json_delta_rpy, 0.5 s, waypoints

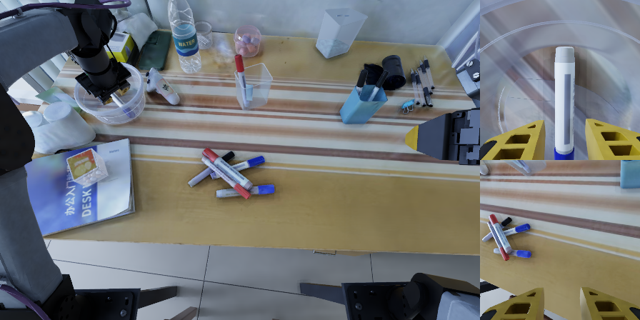R 241 -272 229, 46 43 -78, 16 -90 -41, 22. L 496 327 42, 20 20 -96, 70 -71 0, 25. Camera 56 10 545, 43 -2 -90, -2 -100 1

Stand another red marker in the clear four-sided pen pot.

{"right": {"position": {"x": 13.9, "y": 18.4, "z": -5.4}, "rotation": {"roll": -2.3, "pitch": -0.4, "yaw": 0.9}, "grip": 0.28}, "left": {"position": {"x": -12.4, "y": -3.4, "z": 23.8}, "rotation": {"roll": -0.7, "pitch": 1.2, "yaw": -0.6}, "grip": 0.26}}
